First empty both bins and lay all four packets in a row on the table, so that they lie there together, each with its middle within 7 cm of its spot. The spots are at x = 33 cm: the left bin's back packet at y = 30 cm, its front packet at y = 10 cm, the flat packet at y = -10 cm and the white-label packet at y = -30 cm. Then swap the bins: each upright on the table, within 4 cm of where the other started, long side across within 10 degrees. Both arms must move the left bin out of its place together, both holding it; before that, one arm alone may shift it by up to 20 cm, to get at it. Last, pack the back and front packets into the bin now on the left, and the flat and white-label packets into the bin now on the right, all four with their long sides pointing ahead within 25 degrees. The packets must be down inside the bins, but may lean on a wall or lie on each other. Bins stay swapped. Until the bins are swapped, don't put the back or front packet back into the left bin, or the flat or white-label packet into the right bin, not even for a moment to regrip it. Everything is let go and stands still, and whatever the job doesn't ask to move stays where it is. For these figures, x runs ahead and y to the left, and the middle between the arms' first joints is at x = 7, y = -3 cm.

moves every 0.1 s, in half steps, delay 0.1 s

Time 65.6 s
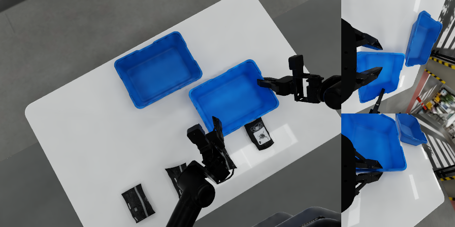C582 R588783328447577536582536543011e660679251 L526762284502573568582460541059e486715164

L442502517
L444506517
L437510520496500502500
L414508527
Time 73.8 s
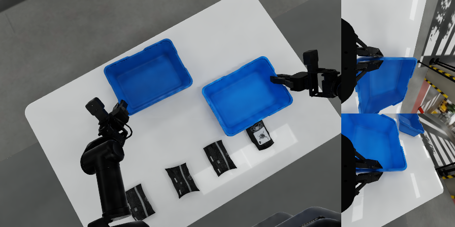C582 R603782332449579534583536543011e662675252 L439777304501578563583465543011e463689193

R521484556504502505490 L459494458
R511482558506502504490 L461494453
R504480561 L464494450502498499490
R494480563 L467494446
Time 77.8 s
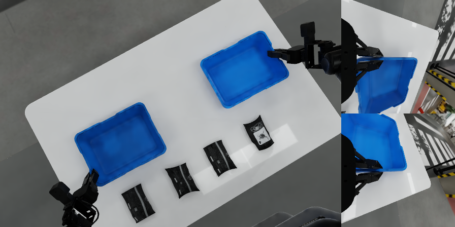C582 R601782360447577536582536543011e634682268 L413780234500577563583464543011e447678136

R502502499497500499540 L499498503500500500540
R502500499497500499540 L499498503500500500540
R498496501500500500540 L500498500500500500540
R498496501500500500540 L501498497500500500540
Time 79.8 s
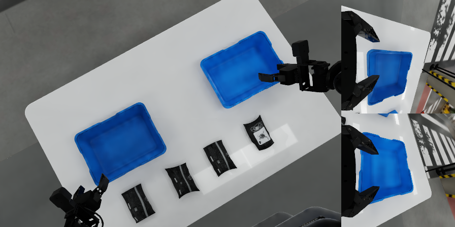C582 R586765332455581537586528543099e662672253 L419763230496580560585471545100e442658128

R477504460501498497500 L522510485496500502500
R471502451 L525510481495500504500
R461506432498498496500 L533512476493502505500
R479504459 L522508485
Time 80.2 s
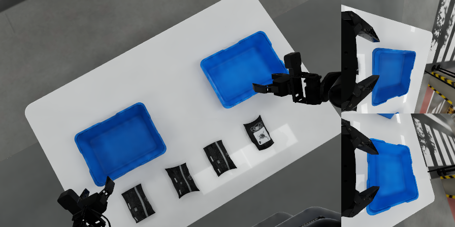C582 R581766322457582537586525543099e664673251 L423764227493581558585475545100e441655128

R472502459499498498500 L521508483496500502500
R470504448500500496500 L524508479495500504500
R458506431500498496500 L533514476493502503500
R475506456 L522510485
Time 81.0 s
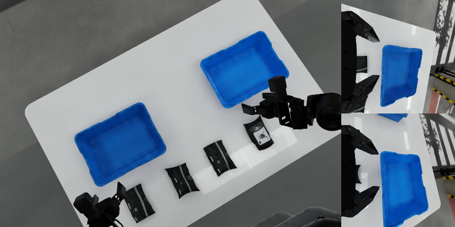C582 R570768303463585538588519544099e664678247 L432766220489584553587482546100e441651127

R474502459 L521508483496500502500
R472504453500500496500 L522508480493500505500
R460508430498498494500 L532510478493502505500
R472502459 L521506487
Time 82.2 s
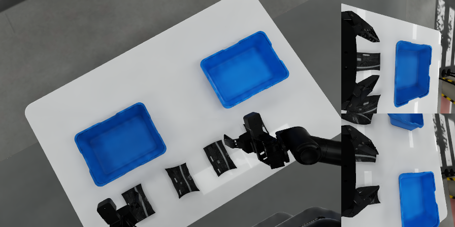C582 R554771273471587539589510544099e654696236 L445770211481587546588494547100e441651127

R473502461 L522508485496502502500
R469502452503500497500 L525508481495502504500
R463506435500498496500e460542460 L533508480495500504500
R473504455 L523506486
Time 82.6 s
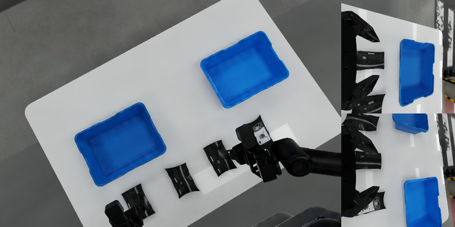C582 R548771263473588540590508544099e649702231 L449771208479587544588498547100e442652126

R480504467499498498500 L520506490498500501500
R481504471 L514506488496500502500
R480506467499498498500 L517506489
R486504476 L513504490496502502500
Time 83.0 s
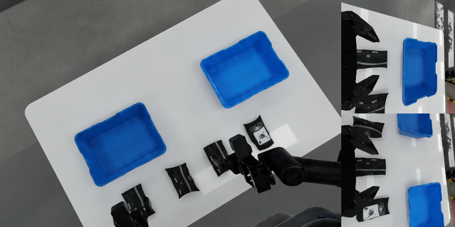C582 R544772256474588539589507544099e644707226 L452772206478588542588500547100e442653126

R487504479501500497500 L514504492
R489504485e483512481 L512504493
R489504485 L510504492
R494504490 L508504492499500503500
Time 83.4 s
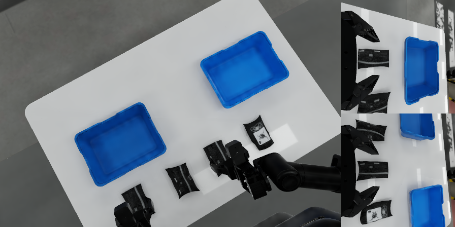C582 R542772252475588539589506544099e641709223 L454772205477588541588501547100e442654125

R494502490501500497500 L508504494
R492504486 L511504495
R492502492 L505502496
L503502497
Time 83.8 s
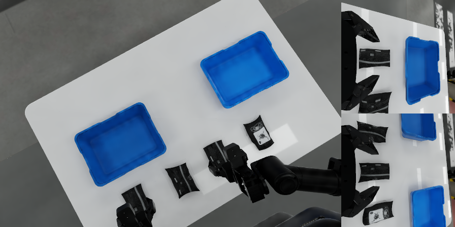C582 R541772250476589540590505544099e639710221 L455772204476588541588502547100e442655125

L503502497
hold
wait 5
R503516492498498496500 L502516495497500497500
R507532486495498493500 L504532488494500496500
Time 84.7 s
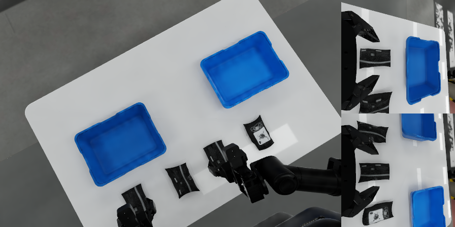C582 R541773249476589540590504544099e639710221 L456773203477588540589502546100e443656125

R510548483494500492500 L498546486493500494500
R509550485495500493500 L497550488495500493500
R508540488496500495500 L494538492
R506532493e493506479 L496530495
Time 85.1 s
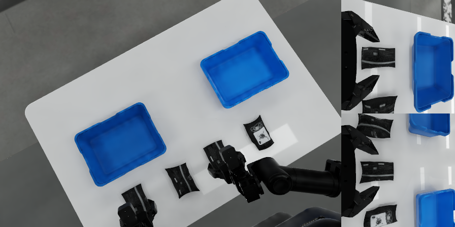C582 R542782247480591537589501545099e637711220 L457782200481591537589500546100e444661124

R502530495e495506476 L497528497
R505528496 L497526497
R504518500 L496516500
R503514501 L496514500
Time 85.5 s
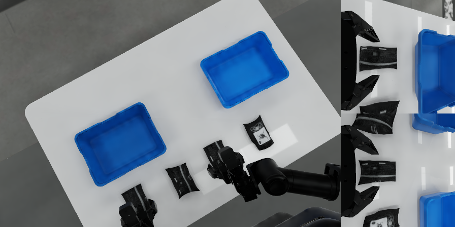C582 R543787246481591536589501545099e636712217 L457787200481591537589500546100e446666123

R502514499 L494514502
R501516497 L496516500
R501516497 L496514502
R501516497e494504485 L497514499
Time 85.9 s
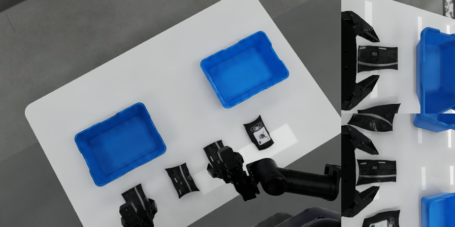C582 R543790246481591536589501545099e636712217 L457790200481591537589500546100e447669123

R500512500e494504485 L496512502
R504508498 L496508500
R503502503 L496502502
hold
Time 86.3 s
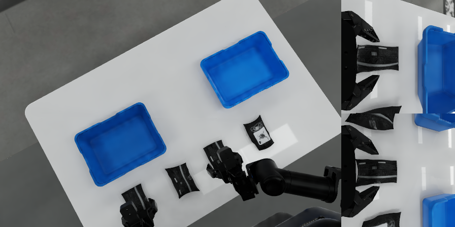C582 R543792246481591536589501545099e635713215 L457792200481591537589500546100e448670123

hold
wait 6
R500500500500500500460 L500500500497500499460
R500500500500500500460 L500500500497500499460
R500500500500500500460 L497498503500498500460
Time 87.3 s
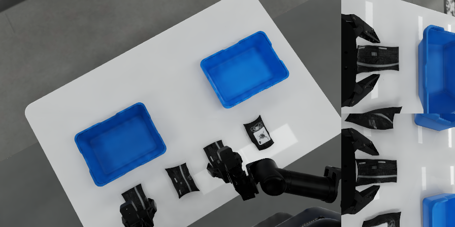C582 R543792246481591536589501545088e636713215 L456792200481591536589500546089e448670123

R500500500500500500460 L500500500500498500460
R504504498501500497460 L500502496500500500460
R504506498499500498460 L501502497500500500460
R504506498499500498460 L501502497499500498460
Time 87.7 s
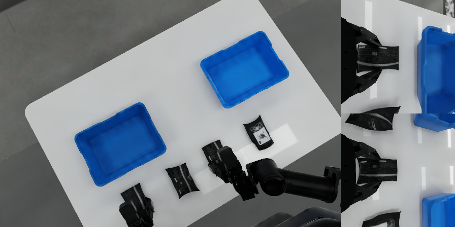C582 R542791246481591536590501545070e635713215 L456792200481591537588500547075e448670123

R504506498499500498460
R498484510500500500490 L497482503500500500490
R493460520503498501490 L493464509501500502490
R479424539504500505490 L487436527504500505490
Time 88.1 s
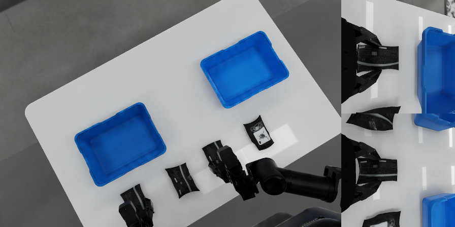C582 R543790246481592536589501545070e635713216 L456790200481591536588500547075e447668123

R471402551505500507490 L485418537506500504490
R471396566508500508490 L484412545509502505490
R475402571508502508490e479504522 L482412546507502506490
R491432577505502507490e484502524 L483432548
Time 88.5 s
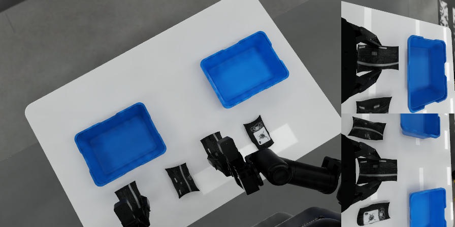C582 R539772256479590537589502545070e634713221 L453775205478590537588502547075e443658125

R501460575 L478448552
R511472580 L478456550
R505482550 L484470535
R510490550 L481482538
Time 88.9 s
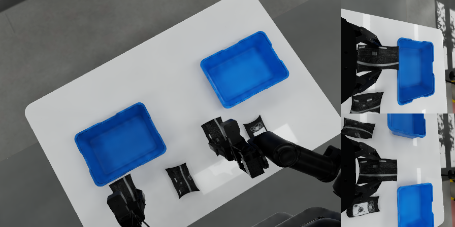C582 R539765269477589538589504545070e632712228 L449766213477590538588503547075e442655127

R514498559499500498490 L478490546
R520496580 L468482563
R511494552 L477486544
R512496551e509482537 L476490542
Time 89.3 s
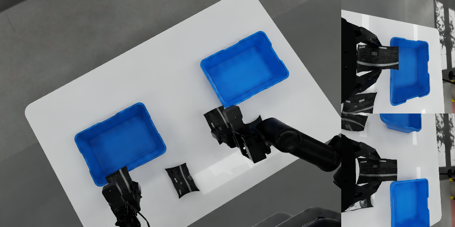C582 R542764280478590538589503545070e633709235 L445765220478590538589503546075e442661128

R514498561e509476548 L475496549501500497490
R521496578501500497490 L467492561
R511494547 L474490543
R511494552 L478492541e509540518
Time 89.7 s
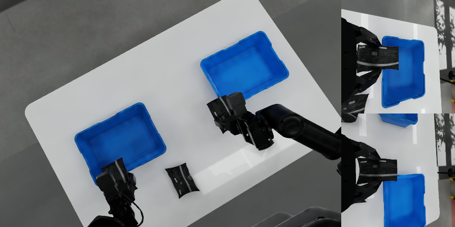C582 R546765291478590537589503545070e634705242 L441765228479590538589502546075e444669131

R514498561 L473494550500500500490e512552530
R522496580501502497490 L465490562
R512494549 L473488544
R510494550 L477494540502500499490
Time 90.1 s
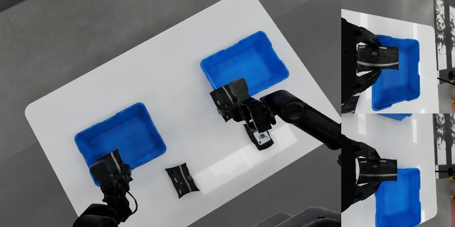C582 R549765302479591537589502545070e634702248 L437765237479590537589501546075e446677137

R514498559 L474498547
R524494579501502497490e496470543 L468494559
R512494551e495478530 L479494539
R511496547 L482504535501498497490
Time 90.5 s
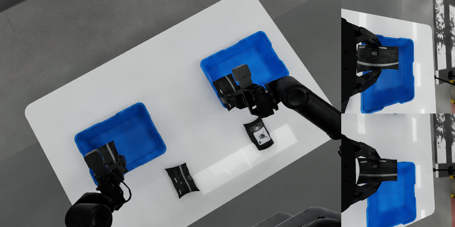C582 R552765313480591536589502545070e633698254 L432765245480591537589501546075e446682145

R512504556 L477514544
R523500577501500497490 L470514553500500500490
R512498549 L480506534
R510518539 L489520520
